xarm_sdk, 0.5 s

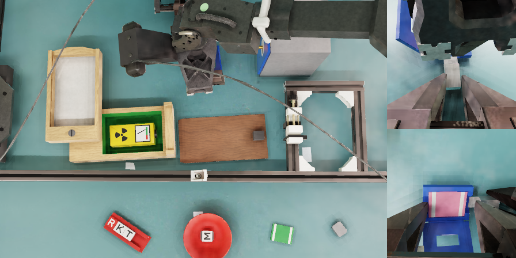R 103 22 33, 1 1 -100, 99 12 1, 46. L 155 23 14, -85 -4 -52, -4 100 -1, 13. Camera -162 14 804, 18 1 -98, 1 -100 -1
right.set_servo_cartesian([103.1, 22.3, 33.1, 179.5, -0.7, 97.1])
right.set_gripper_position(579)
left.set_servo_cartesian([154.7, 22.8, 13.6, -178.6, -58.5, -178.9])
left.set_gripper_position(169)

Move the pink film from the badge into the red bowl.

right.set_servo_cartesian([101.0, 18.1, 16.1, 179.7, 0.1, 97.9])
right.set_gripper_position(588)
left.set_servo_cartesian([155.8, 26.6, 7.6, -180.3, -58.1, -178.0])
left.set_gripper_position(0)
